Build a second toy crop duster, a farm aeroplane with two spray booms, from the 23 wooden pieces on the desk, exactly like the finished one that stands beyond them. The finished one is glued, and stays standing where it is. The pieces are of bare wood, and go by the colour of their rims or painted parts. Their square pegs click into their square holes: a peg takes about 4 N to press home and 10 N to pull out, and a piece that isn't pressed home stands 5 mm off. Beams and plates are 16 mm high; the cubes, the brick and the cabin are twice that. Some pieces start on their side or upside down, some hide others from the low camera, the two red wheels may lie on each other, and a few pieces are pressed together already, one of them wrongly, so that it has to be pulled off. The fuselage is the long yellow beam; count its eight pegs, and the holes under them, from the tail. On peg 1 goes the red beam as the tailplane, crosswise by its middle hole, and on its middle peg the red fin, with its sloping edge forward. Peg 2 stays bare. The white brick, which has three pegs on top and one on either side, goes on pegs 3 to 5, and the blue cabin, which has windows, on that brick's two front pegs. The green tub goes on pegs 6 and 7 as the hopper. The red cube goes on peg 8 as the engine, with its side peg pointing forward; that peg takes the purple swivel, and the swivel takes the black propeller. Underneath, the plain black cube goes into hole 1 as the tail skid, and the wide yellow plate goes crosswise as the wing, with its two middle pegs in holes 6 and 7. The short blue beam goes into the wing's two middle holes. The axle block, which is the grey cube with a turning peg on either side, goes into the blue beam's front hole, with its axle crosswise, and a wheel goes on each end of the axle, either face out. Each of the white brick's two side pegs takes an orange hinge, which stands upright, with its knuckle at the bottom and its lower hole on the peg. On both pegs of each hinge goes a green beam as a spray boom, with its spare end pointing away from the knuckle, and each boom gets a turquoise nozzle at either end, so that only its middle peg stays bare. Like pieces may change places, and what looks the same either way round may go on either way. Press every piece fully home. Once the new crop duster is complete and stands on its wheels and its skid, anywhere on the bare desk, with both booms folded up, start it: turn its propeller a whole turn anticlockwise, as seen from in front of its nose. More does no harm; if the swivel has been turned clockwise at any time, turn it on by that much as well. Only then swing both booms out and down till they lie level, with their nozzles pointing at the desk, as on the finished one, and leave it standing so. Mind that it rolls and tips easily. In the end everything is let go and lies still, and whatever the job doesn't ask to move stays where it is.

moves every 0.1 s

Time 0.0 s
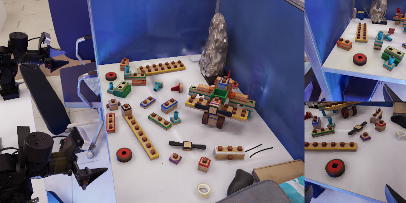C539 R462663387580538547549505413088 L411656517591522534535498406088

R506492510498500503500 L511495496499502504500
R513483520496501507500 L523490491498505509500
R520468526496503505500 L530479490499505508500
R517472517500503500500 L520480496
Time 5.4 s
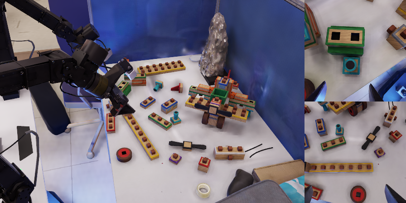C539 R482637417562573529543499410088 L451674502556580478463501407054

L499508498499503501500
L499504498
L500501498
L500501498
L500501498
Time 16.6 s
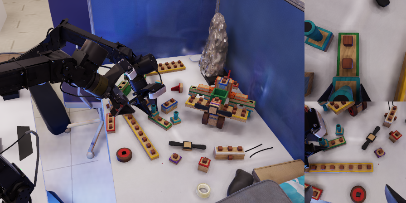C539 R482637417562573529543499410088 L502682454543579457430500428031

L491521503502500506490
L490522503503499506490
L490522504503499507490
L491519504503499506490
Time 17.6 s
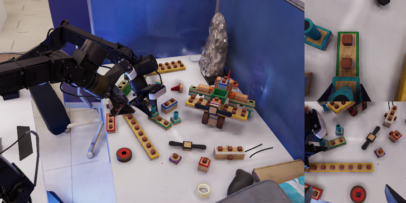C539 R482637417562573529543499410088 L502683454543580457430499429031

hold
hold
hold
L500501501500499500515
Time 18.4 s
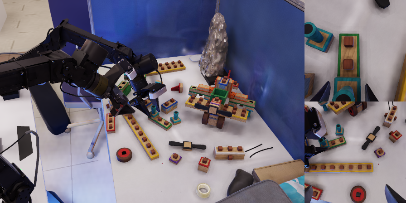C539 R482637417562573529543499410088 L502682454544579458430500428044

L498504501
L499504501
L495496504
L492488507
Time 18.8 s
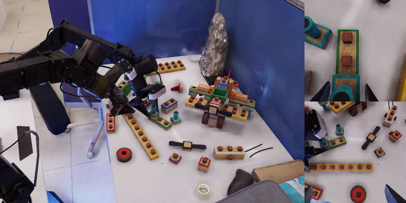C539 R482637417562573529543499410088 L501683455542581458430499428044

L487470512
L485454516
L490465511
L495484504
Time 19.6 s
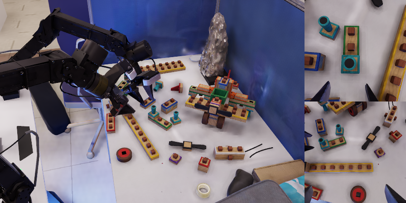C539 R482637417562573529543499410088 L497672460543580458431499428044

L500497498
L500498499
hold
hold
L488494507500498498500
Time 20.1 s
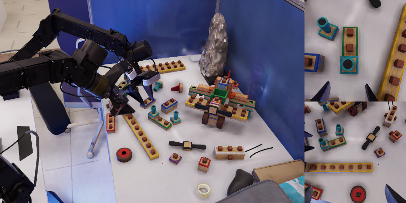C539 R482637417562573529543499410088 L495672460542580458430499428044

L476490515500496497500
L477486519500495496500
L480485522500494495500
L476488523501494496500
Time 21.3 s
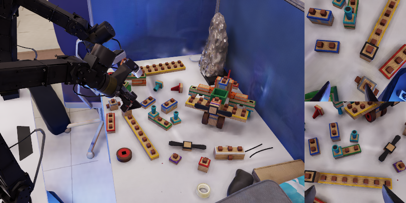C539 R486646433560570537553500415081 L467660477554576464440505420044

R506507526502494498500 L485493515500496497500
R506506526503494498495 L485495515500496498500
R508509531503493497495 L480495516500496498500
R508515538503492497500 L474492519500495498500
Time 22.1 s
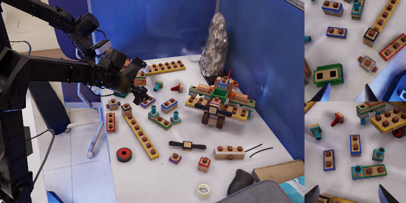C539 R492655453558566549564501423072 L457655485560573467446507416044

R504509526502494498500 L500503502
R505507526502494498495 L500503502
R507508531503493498495 L501502501
R507514538503491498500
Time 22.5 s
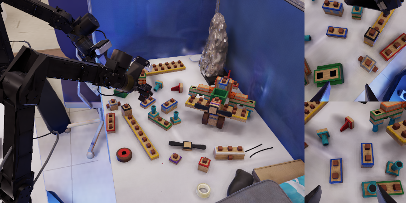C539 R495660463555563554570501428067 L457655486560573468446507416044

R503510526502493498500
R504508526502494498495
R507508531503493497495
R508514537503492498500
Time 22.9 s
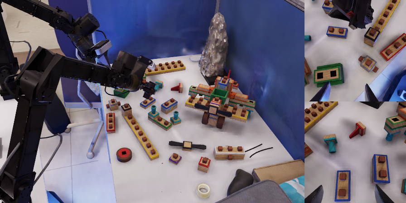C539 R498664474552561559575501433063 L457656486560573468446507416044

R503510525501494499500
R503508526502494498495
R506509531503493497495
R506514534502492498500
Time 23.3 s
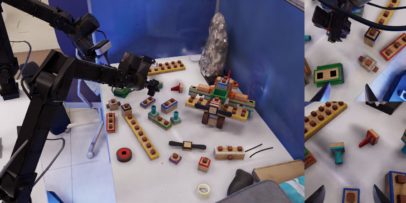C539 R500669484550559564579501439059 L457656486560573468446507416044

R503511524501493499500
R502506521501494499495
R502506520502495499495
R501508518501495499500
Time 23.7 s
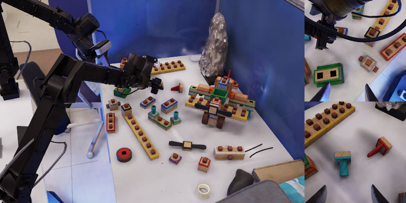C539 R503673491547557568582500443054 L457656486560573468446507416044

R500508515500495499500
R500504513501496499500
R499504511501497500500
R499504510
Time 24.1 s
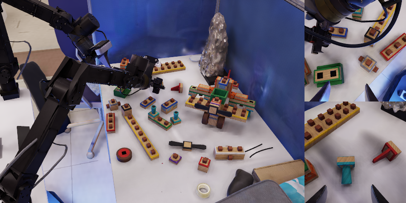C539 R504674496545556570584500446054 L457656486560573468446507416044

R499503509500497500500
R499504508500497500500
R498505508500497500500
R498504506
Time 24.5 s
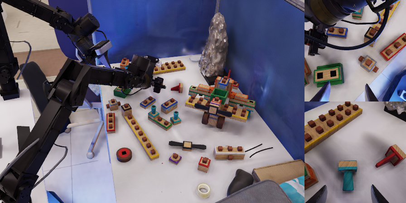C539 R504676498544555571585500447054 L457656486560573468446507416044

R497501504
R497500502
R497500502
R497500502
R497500502
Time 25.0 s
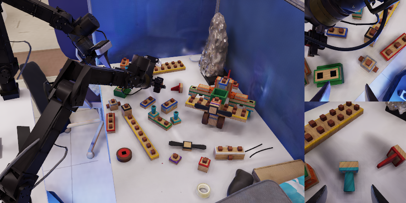C539 R504676498544555571585500447054 L457656486560573468446507416044

R498500501
hold
hold
hold
R505508507
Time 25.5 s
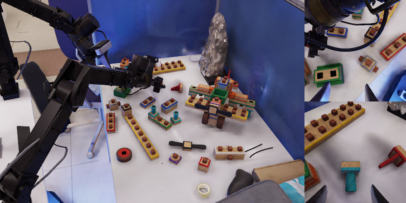C539 R504676499543555571586500448054 L457656486560573468446507416044

R508514513
R507516512
R505514509
R505508509
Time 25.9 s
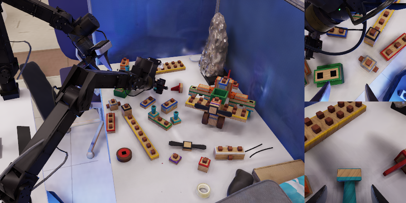C539 R507681504543555571586500448054 L457656486560573468446507416044

R505507509
R504508507
R503507505
R502506504
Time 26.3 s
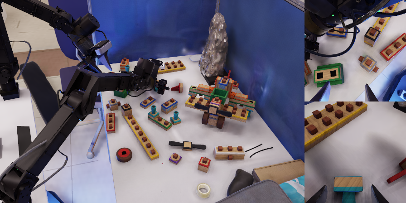C539 R508684506543555571586500448054 L457656486560573468446507416044

R501503503
R502503503
R502504505
R502504504
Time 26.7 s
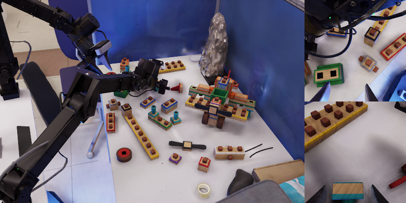C539 R509685508543555571586500448054 L457656486560573468446507416044

R500503501499500500492
R500501500500500500492
R500499500500500499495
hold
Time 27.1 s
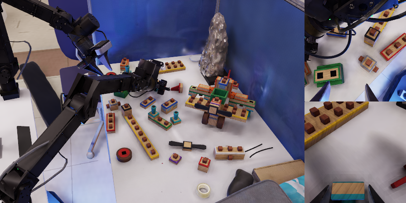C539 R509686508543556571586499449047 L457656486560573468446507416044

hold
R501498501
R501498501501500500460
R501498500501500500460
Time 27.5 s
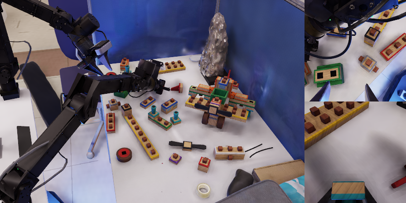C539 R509686508543556571586499449032 L457656486560573468446507416044

R501498500501500500468
R501499500500500500471
R501499500500500500471
R501499500500500500471
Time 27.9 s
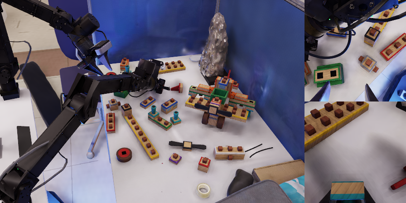C539 R509685508543555571586499449031 L457656486560573468446507416044

hold
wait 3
R499485499
R499469499
R497458485501505500490
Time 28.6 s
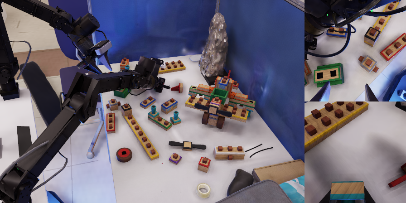C539 R508682507542558570586499449031 L457656486560573468446507416044

R496450472502509499490
R497462465502512498490
R497475465502513498490
R496484464502513499490
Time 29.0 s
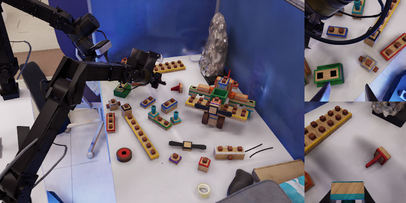C539 R506670494552557564579498438031 L457656486560573468446507416044

R498487474502510499490
R498485475503510499490
R496488468502512499490
R495490462501514499490
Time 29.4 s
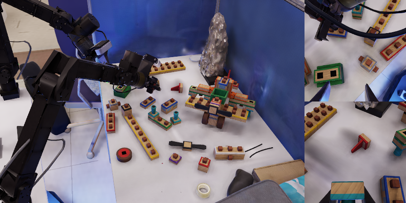C539 R504667482559557557570498429031 L457656486560573468446507416044

R498490473502511499490
R497492474502510499490
R495494468502511499490
R495494461502514499490
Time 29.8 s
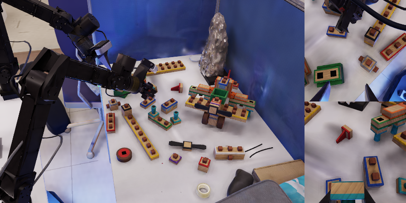C539 R501666470566557549560498420030 L457656486560573468446507416044

R498492472502511499490
R498494472502511499490
R496497466501512499490
R496497459501514499490
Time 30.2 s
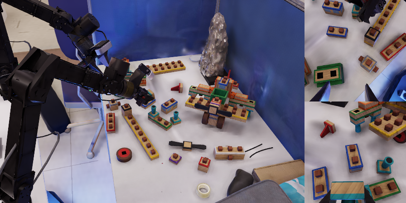C539 R499665459572557540550498413030 L457656486560573468446507416044

R498496471501511499490
R498496471502511499490
R496498465501512499490
R495498459501514499490
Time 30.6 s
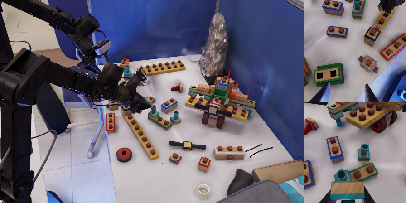C539 R497664447576556531538499408030 L457656486560573468446507416044

R498498469501511499490
R497499469501511499490
R495501464500512499490
R494501458500514499490
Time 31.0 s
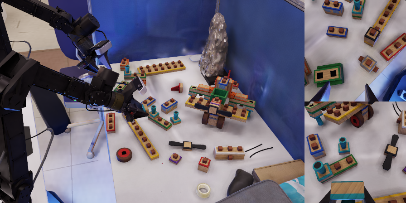C539 R495664435580556522526499404030 L457656486560573468446507416044

R497501468499511499490
R496502468499511500490
R494503463500513500490
R493503456499515500490
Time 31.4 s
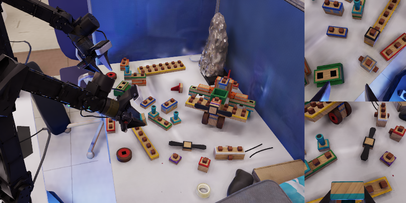C539 R493664423582556511514500401030 L457656486560573468446507416044

R496503466499511499490
R495504467499511499490
R494505463499512500490
R494505457499514499490
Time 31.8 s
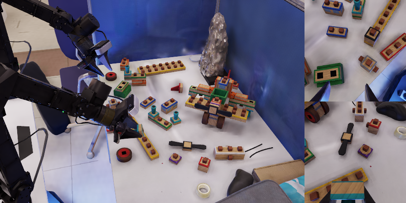C539 R490665411583556500501500400031 L457656486560573468446507416044

R495504467499511499490
R494507468499511499490
R494509463499512500490
R493512457498514500490
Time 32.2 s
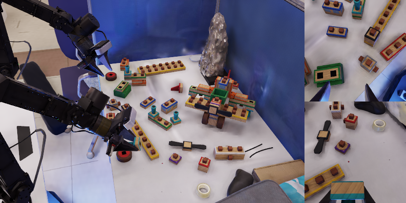C539 R488668399582556490488500401031 L457656486560573468446507416044

R495508468499511499490
R494511470499510499490
R494516467499511499490
R494517465498511499490
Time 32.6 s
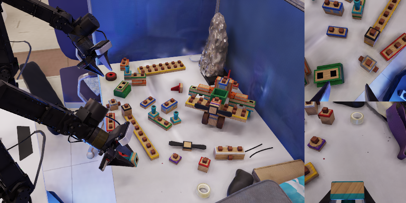C539 R486673388580557480476499403031 L457656486560573468446507416044

R496512473499509498490
R498513484499506498490
R499515491499504498490
R499516493499503499490
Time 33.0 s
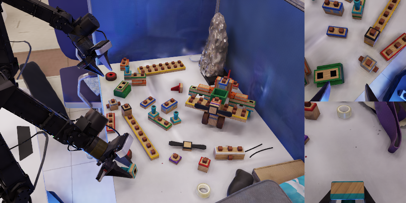C539 R485678384579556476472499404031 L457656486560573468446507416044

R500512494499503499490
R500509494499503498490
R499508494
R499508494
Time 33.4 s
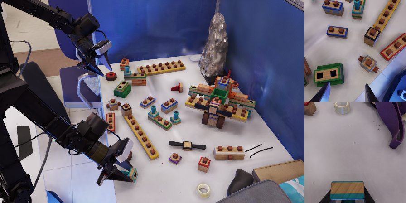C539 R485682383579556475471500404031 L457656486560573468446507416044

R499508495
R499508495
R499506495
R499503495
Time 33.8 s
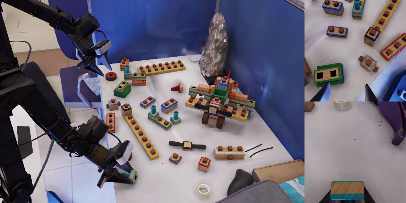C539 R485685383579556475470500404031 L457656486560573468446507416044

R499501495
R499500494
R499500494
R499500496
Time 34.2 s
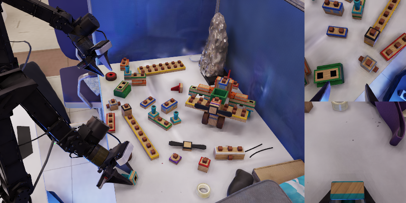C539 R485685383579555474469499405031 L457656486560573468446507416044

R499500498
hold
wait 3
R500501500
R499502500
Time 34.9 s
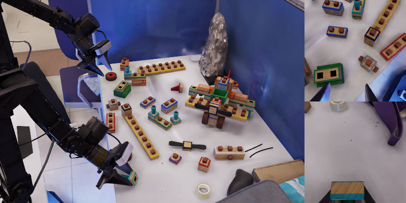C539 R485685382579555473469498405031 L457656486560573468446507416044

R499503500
R500502501500500501490
R500501501501500501516
R500500501501499500516
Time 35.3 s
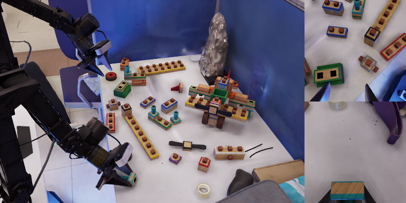C539 R484686382579555472468498405037 L457656486560573468446507416044

R500500501500499500514
R501500503
R501499503
hold
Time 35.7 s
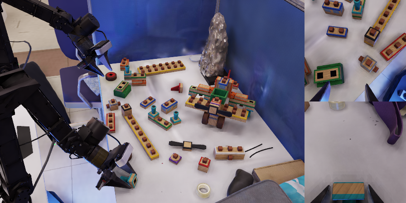C539 R485685382579555473468499405045 L457656486560573468446507416044

hold
R493495503
R487489505
R476480506
R468473506
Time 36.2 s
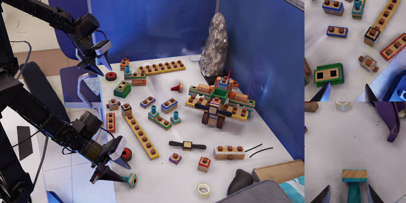C539 R480681385579555475471499404045 L457656486560573468446507416044

R477482502
R489494495498503501500
R497500494
R500498497
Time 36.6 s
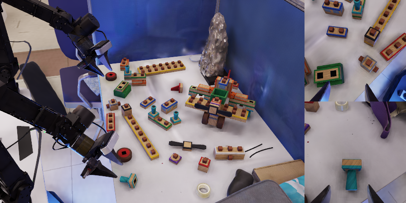C539 R475677386578556474470498405045 L457656486560573468446507416044

R501498498
R501498499
hold
hold
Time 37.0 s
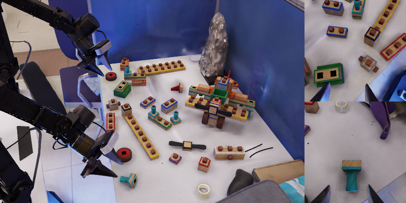C539 R475677386579556473469498405045 L457656486560573468446507416044

hold
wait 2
R500500500495494502500
R500500500489489503500
R501499501486485505500
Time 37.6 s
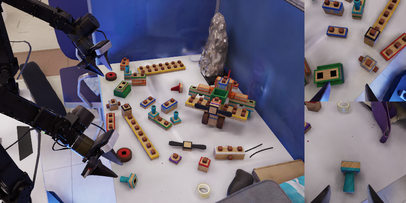C539 R475676385580555474476490404045 L457656486560573468446507416044

R501500502485483506500
R501500502485482506500
R500501503485482506500
R501500504485482506500
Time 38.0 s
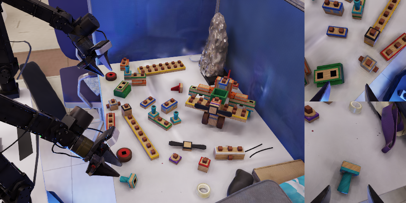C539 R475675385580556479496470405045 L457656486560573468446507416044

R501501504485482506500
R501501503485482506500
R500501503485482506500
R500500504485482506500
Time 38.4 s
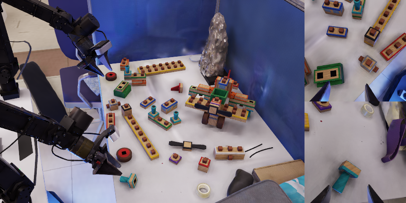C539 R476675384580558484517453413045 L457656486560573468446507416044

R500500504485482506500
R500501504485482506500
R500502503485482506500
R499502503485482507500
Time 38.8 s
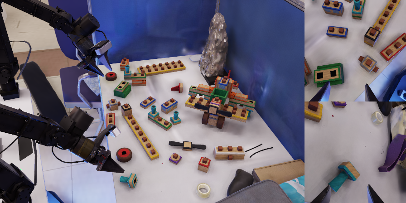C539 R476675385579560488536439429045 L457656486560573468446507416044

R499502503485482507500
R499501504485481507500
R500500504485481506500
R501499504485482506500
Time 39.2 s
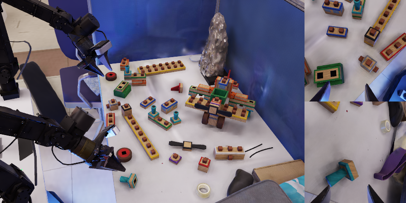C539 R476675384576565492553431451045 L457656486560573468446507416044

R500500504486482506500
R500500505486482506500
R500500505486481506500
R500500504486481506505
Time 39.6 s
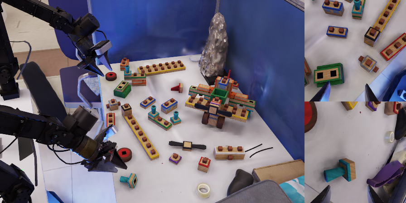C539 R477674384573568494566428476046 L457656486560573468446507416044

R499500504485481506505
R499500504485482506500
R500500504486482506500
R500500504486482506500
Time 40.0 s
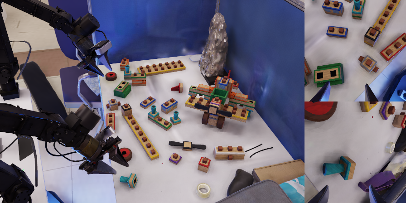C539 R477674384569572494572431504050 L457656486560573468446507416044

R499500504486481507500
R499500504485481507500
R499501504485482507500
R499501504485482506500
